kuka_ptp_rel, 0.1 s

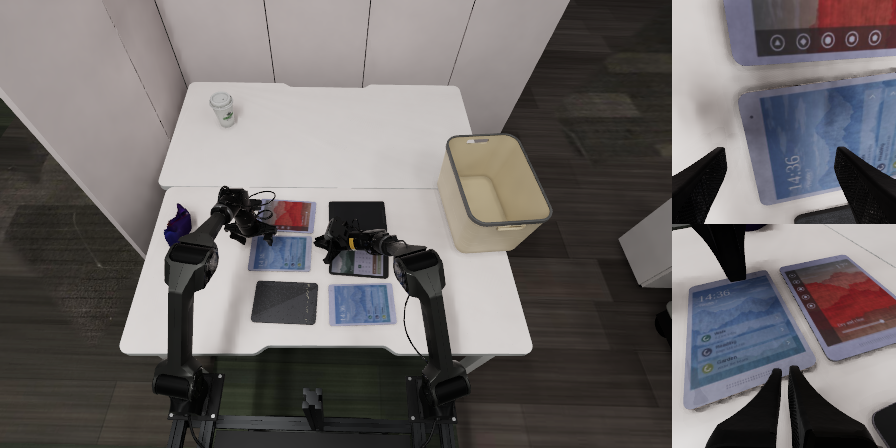R joints 18 140 -85 -85 -43 53, 454 7 42, 26 81 -52, 93 -36 -9, 5. L joints -8 135 -105 -9 66 2, 451 203 46, -3 -13 -99, -12 -98 14, 84. Camera -152 -34 1096, 54 -1 -84, 1 -100 2

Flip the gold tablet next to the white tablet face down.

R: PTP_REL {A1 0.11, A2 0.29, A3 -0.68, A4 -1.03, A5 0.51, A6 -0.07}
R: GRIP(4.0)
L: PTP_REL {A1 -0.08, A2 0.37, A3 -0.25, A4 0.18, A5 -0.19, A6 -0.02}
L: GRIP(84.8)
